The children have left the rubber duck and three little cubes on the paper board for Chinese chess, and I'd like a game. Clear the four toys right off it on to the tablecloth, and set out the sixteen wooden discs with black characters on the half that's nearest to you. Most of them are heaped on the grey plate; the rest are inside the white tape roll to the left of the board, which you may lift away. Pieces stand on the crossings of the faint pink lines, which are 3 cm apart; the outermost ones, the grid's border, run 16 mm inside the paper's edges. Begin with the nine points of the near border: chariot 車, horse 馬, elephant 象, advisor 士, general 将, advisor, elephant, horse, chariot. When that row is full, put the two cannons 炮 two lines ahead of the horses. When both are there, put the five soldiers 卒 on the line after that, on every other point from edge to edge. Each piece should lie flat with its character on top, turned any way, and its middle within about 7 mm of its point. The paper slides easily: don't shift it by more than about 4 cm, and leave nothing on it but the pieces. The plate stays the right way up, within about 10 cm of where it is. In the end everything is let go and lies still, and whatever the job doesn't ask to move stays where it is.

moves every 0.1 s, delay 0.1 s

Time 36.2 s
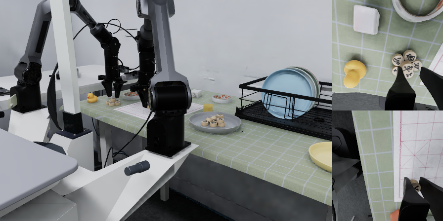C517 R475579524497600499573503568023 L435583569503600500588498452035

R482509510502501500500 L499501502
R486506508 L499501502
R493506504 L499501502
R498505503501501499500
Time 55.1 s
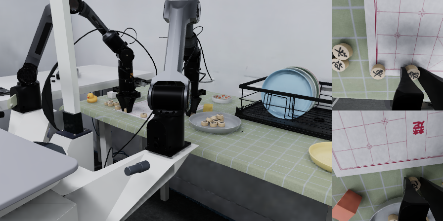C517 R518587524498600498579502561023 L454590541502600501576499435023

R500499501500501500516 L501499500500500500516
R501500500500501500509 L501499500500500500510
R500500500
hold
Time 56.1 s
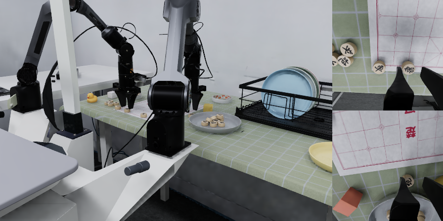C517 R518583526498600499580502560038 L454585542502600501577499436037

R509474479499509500500 L476488535499476501500
R515475471500512500493 L478490537500477500500
R521479467500513500493 L479491538500479499500
R519485472500511500500 L485493531500483499500
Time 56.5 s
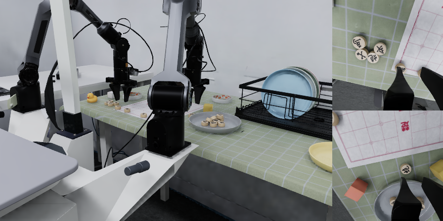C517 R521576521499600499585501553033 L446582553501600502590500456037

R520489470500510500500 L485495530500484499500
R521491466500510500500 L483498531499483500500
R519493467500509500500 L483501528499484500500
R521495467501510500500 L481503529499483500500
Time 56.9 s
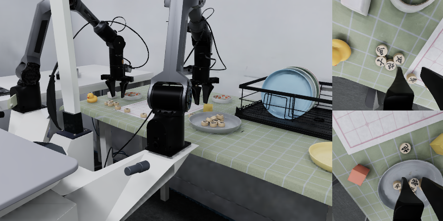C517 R527572511498600498590502543032 L440581562501600503596499471037

R522497467501511500500 L481504528498482500500
R519499473501509500500 L485504523499484500500
R516501476501509499500 L488505522499484500500
R513502478502509499500 L490506520499484500500
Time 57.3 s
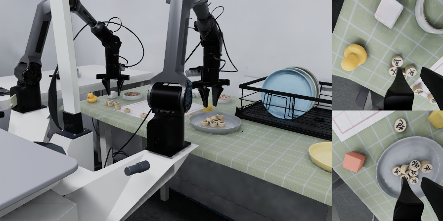C517 R534572502498600498594503534032 L434581571501600503599499487037

R513503480502509499500 L491506520500485499500
R510501485501507500500 L493504515500488499500
R506504491501504500500 L495507506499493500500
R502506494 L497509500499496500500
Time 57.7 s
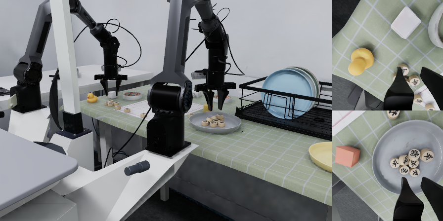C517 R537573497498600499597502526032 L431583575501600503600499500037

R500507495500501500500 L498510497
R500507495 L497510496499498500500
R500507495 L497510495
R499509494 L497509496
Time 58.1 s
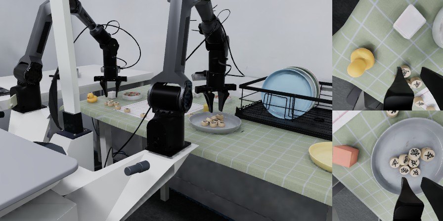C517 R537575496499600499597502525032 L431585574500600503600499501037

R498511494 L498508497
R498510495 L499507498
R499507496 L499505498
R499505496 L499504499
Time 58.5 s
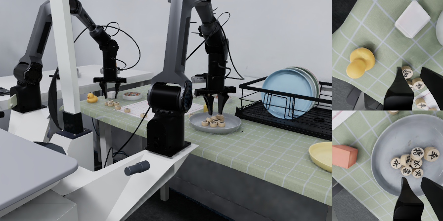C517 R537577495499600499597502525032 L430586574500600503600500501037

R499503496 L499504498
R499503496 L499504498
R499503496 L499503499
R499502497 L499502499
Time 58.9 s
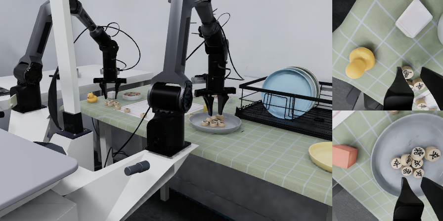C517 R537577495498600499597502525032 L430586574500600502600500502037

R500502498
hold
hold
hold
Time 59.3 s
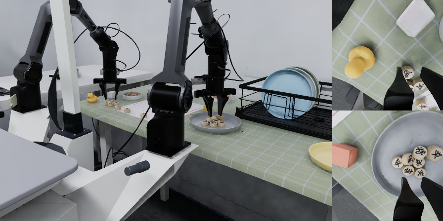C517 R537578495498600499597502525032 L430587573500600502600500502037

hold
L501498499501508499494
L502496498502516499494
L502496497502522499500
L502495497502524499500
L502497497502525499500
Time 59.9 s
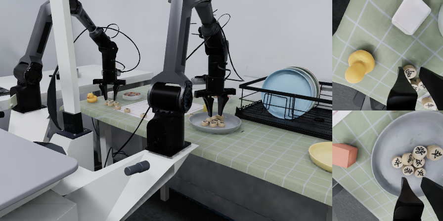C517 R537578495498600499597502525032 L430588573501600502599500488032

L501499497501524499500
L502498498501517499500
L502496499501510499500
L502495500501505499500
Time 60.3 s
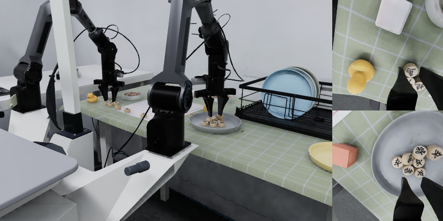C517 R537578495498600499597502525032 L430589573501600501594499466032

L502495501
L503495501
L503495501
L502495501
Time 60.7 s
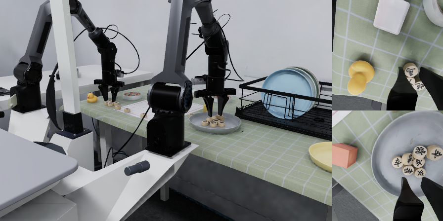C517 R537578495498600499597502525032 L430588573501600501593499464032

L502497501
L501498501
hold
hold
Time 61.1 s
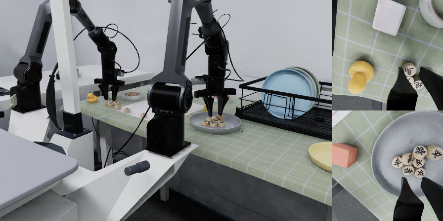C517 R537578495498600499597502525032 L430588573502600502593499463032

L499507500
L498515500499499501500
L498516500
L497515498
L498509498
L499504498
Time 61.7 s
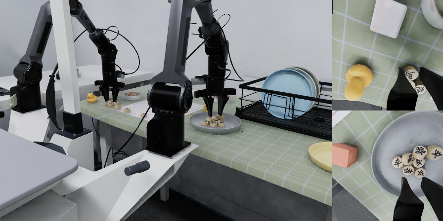C517 R537578495498600499597502525032 L431590573503600502593498463032

L499504498499500501484
L498504498499500501484
L498504499499500501492
L498504499499499501494
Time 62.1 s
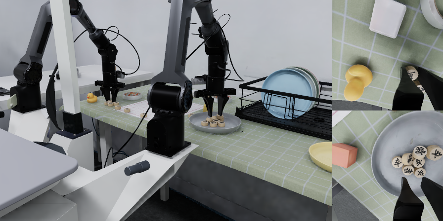C517 R537578495498600499597502525032 L431590573503600502593498463023

L498504499499499501494
L498504498499499501493
R503498502500492500500 L500489501501500500504
R507497503500485500500 L503475504502500499500
R509497504499479500500 L505474498501492499500
R509497506500477500500 L506477493500485499500
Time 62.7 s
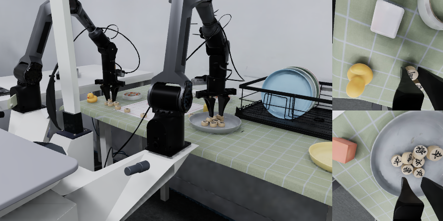C517 R538578494499600499594502533032 L431587573503600503593498464023

R509497506500477500500 L506484487500480500500
R508498506500477500500 L507487484499478500500
R508498506500477500500 L509489483500478500500
R508499506500477500500 L509490481499478500500
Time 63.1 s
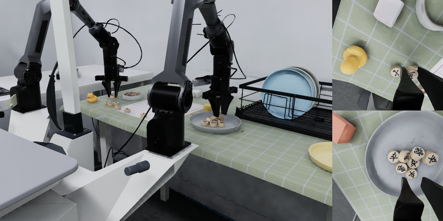C517 R541578496500600499582501557032 L434582569503600503599497484023

R507499506499477501500 L509492479500478500500
R507499505499477501500 L510493478499478500500
R506500506500476500500 L511494477499477500500
R506501507501476499500 L511495477500477501500
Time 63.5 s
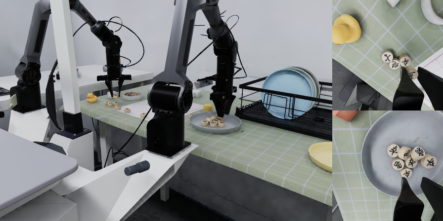C517 R544579496501600498565501576032 L438581561503600503600496509023

R501507503500484500500 L512496477500477500500
R498512499500492501500 L512496477500478500500
R496512498 L512499480500478500490
R495512498 L512501481500478500490
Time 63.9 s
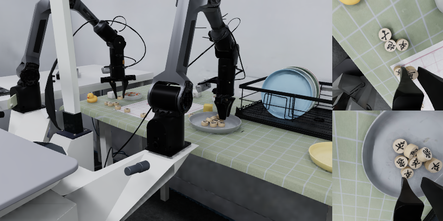C517 R544581496501600497551502586032 L444580552503600503594496534023

R496507499 L513501484500478500504
R497503501 L514500486500478499500
R497501502 L513502487500477499490
R497500501 L511504487500477500490
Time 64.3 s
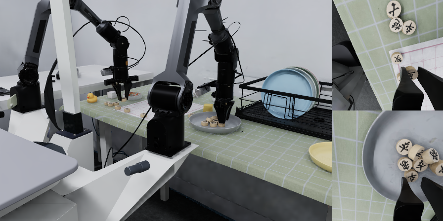C517 R544584495501600497551502586032 L448581545503600504582496556023

R497500501 L504510490500485501504
R497500501 L498513495500492501500
R498500501 L495512498500498501490
L494512499
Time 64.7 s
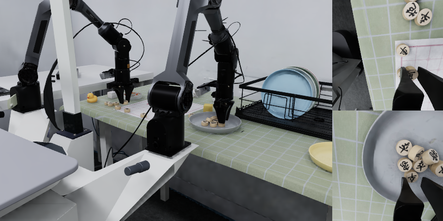C517 R543584495500600497551502586032 L450583541501600503572497569023

L494512500501500501504
L496509500
L497509500501500501490
L498509501
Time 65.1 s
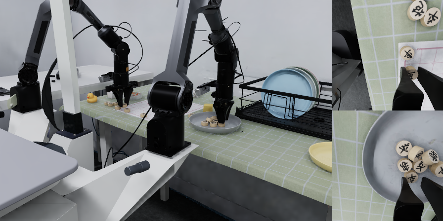C517 R543584495500600498551502586032 L449586540501600503572497570023

L497510501500500501504
L496510501
L495512501500500503490
L495512501
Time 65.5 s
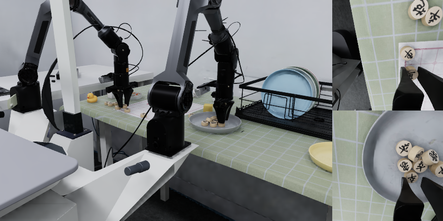C517 R543584495500600498551502586032 L449586540502600503572497570023

L495511501500500502504
L495511501
L495511501500500502490
L495511500
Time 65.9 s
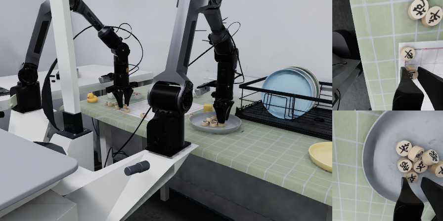C517 R543584495500600498551502586032 L449587540501600503572497570023

L495511500500500502504
L495511501
L495511501500500502490
R499500500 L495508500
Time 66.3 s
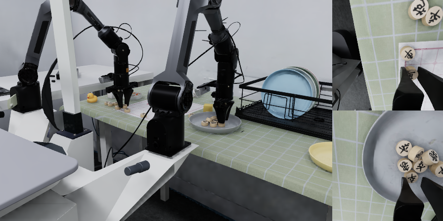C517 R543584495500600498551502586032 L449587540502600503572497570023

R498500501 L495505500500500503504
R498500501 L494502500
R498499501 L494500500500500503490
L495501501
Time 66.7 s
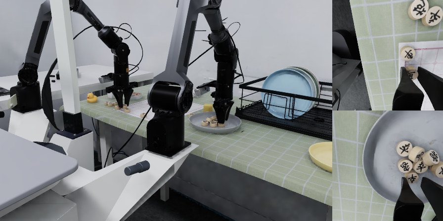C517 R543584495500600497551502586032 L449587540501600503572497570023

L495501501500501502504
L495501501
L495501501500501502490
L495501500
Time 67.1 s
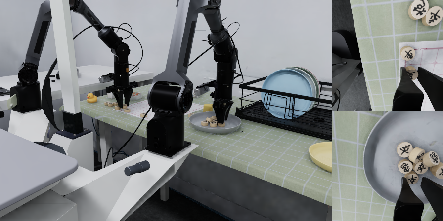C517 R543584495500600497550502586032 L449586540501600503572497570023

L496502500500500502504
L496502500
L496501500500501502490
L496501500
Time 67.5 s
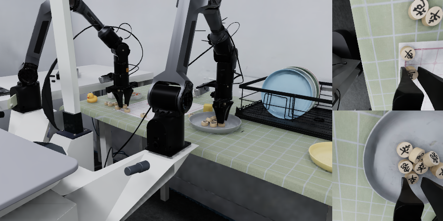C517 R543584495500600497551502586032 L449586540501600503572497570023

L496501500500500502504
L497501500
L497501499500500501490
L498501499
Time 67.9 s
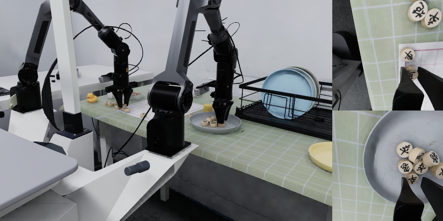C517 R543584495500600497551502586032 L448586540500600504572497569023

L500501500500500500504
L502500501
L503499501500500499490
L503499501
